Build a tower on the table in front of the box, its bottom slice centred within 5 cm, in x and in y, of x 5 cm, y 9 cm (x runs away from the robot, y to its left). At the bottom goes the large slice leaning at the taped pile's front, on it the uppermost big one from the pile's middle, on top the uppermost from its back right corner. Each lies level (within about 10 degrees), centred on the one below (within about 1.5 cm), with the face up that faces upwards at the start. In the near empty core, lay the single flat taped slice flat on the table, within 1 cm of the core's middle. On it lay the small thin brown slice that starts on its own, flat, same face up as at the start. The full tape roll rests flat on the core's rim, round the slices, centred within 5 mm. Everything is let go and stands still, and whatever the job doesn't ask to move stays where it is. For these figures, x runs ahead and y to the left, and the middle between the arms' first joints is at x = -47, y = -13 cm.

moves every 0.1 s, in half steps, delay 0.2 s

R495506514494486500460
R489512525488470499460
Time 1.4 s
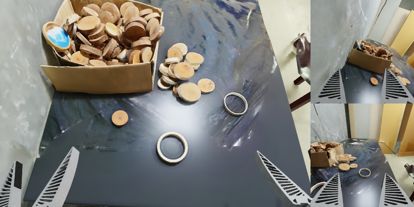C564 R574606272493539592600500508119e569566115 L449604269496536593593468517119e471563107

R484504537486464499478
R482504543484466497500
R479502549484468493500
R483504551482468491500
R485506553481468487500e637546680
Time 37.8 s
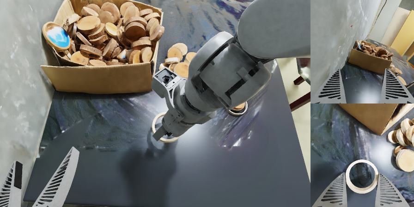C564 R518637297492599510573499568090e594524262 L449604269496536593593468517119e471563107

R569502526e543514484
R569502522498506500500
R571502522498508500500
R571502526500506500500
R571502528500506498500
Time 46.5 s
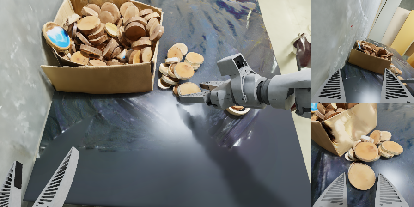C564 R537643329455579541579514560088e627542239 L449604269496536593593468517119e471563107

R498504496
R500504496
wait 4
R498500500500500500495
R498500500500500500495
R498500500500500500490
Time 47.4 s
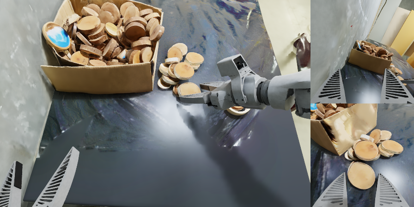C564 R537644329455580541579514560085e627542239 L449604269496536593593468517119e471563107

R500500500500500500490
R500500500500500500490
R500500500500500500490
R500500500500500500495
R500500500500500500495
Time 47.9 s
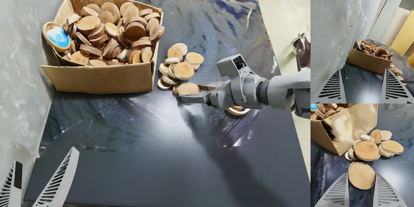C564 R537644329455579541579514560075e627542238 L449604269496536593593468517119e471563107

R504486496500500500495
R508470492500500500505
R514456495
R516448495
R510464501
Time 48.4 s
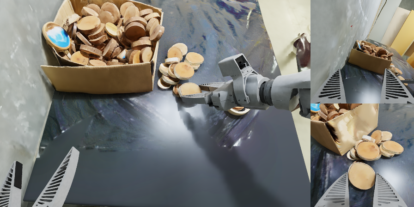C564 R537640327455580540578514561075e628540237 L449604269496536593593468517119e471563107

R506482506
R502492506
R502492506
R500492506
R500492506
R502496504
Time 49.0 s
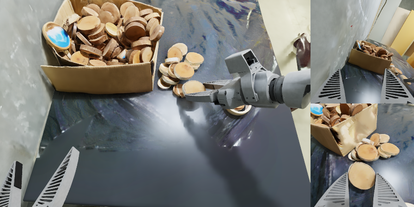C564 R539636326455580540578514561075e630538236 L449604269496536593593468517119e471563107

R502498502
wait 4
R475498487500498498500
R447496471498498496500
R453496475
R453498475498494496500
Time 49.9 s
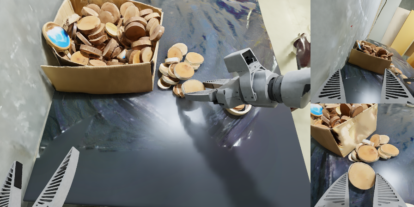C564 R535635325456580540579513560075e629538237 L449604269496536593593468517119e471563107

R441500471498494494500
R430498464498494494500
R430500466498494494500e464514532
R426500466498492492500e456516538
R426514456494492492500
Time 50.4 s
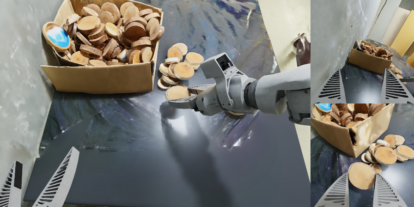C564 R521633320459582539578509562075e622538244 L449604269496536593593468517119e471563107

R424512462494492492500
R425508472497492490500
R425506474497492490500
R453504483498494494500
R453504487498494494500e453514522
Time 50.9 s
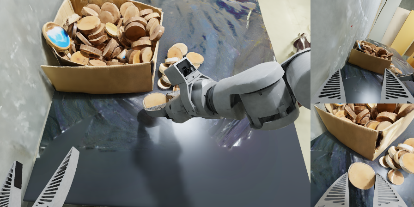C564 R504635312464587533575505566075e609540254 L449604269496536593593468517119e471563107

R439506487496496492500e432518526
R425514474494494492500
R423514476496492492500
R423510480496492492500
R423510480497494490500
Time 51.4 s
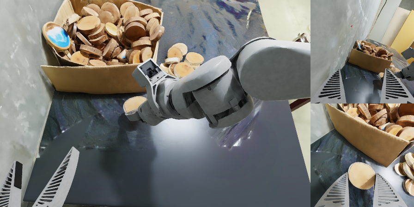C564 R489635309469590530572502569075e593541260 L449604269496536593593468517119e471563107

R451506485498496494500
R449508485500496496500
R445512487498496496500
R441514483498496496500
R451514483498496496500
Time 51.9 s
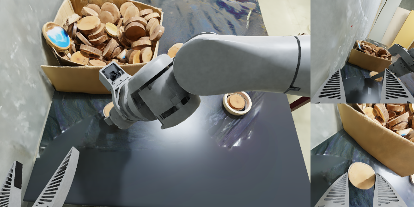C564 R475637307473592528570499571075e576541263 L449604269496536593593468517119e471563107

R467520486
R481526489
R488528491
R490526493
R492522496
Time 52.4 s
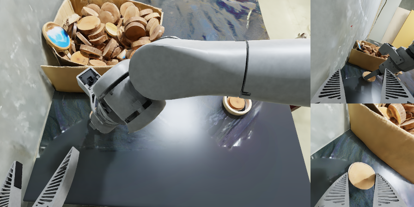C564 R467640305474593527569498573075e566543262 L449604269496536593593468517119e471563107

R494520496
R494518496
R494518496
R496518496
R496514496
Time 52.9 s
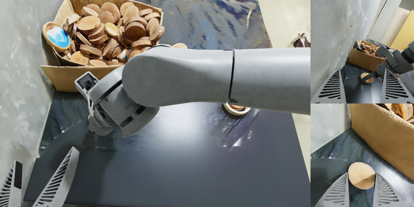C564 R466644304474593527569498573075e564545261 L449604269496536593593468517119e471563107

R498510496
R500508496
R500508498
R500508498
R500508496
R500504498
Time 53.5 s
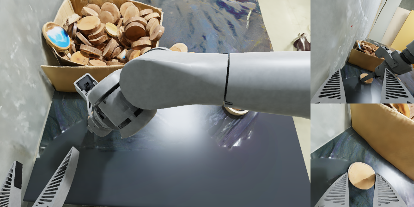C564 R465645304474593527569498573075e564546261 L449604269496536593593468517119e471563107

hold
hold
hold
R500502498498500498514
R500502500498500498514
R500500498500500500509
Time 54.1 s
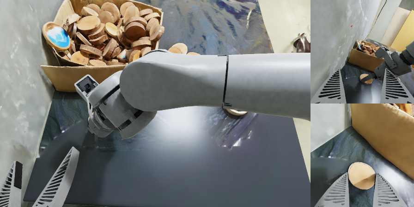C564 R465645304474593527569498573079e563546261 L449604269496536593593468517119e471563107

hold
hold
hold
hold
hold
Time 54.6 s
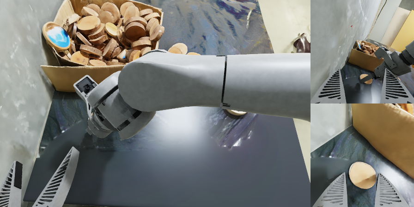C564 R465645304474593527569498573088e564546261 L449604269496536593593468517119e471563107

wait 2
R510474497
R520446495
R538440508500504504500
R557454517500506504500
R561464519502506504500
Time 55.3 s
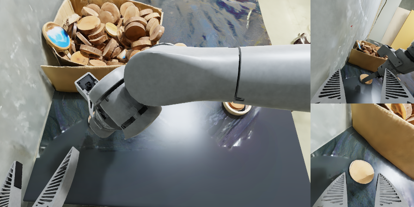C564 R469639302474593526569499572088e569543262 L449604269496536593593468517119e471563107

R561468521502508506500
R565474521500510508500
R569478524500510508500
R567478522502510508500
R567478524502512508500
